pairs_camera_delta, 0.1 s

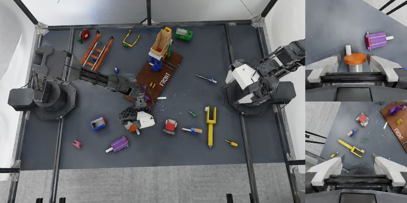R 275 -29 706, -43 48 77, -44 -85 28, 62. L -82 116 941, -13 77 62, -90 17 -40, 62. Camera 968, -1 -30 -95

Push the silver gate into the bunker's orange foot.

R: grip=+1 | L: position x=-7 y=+4 z=+6 rotation rx=+0.2 ry=-0.9 rz=+0.2 grip=+1
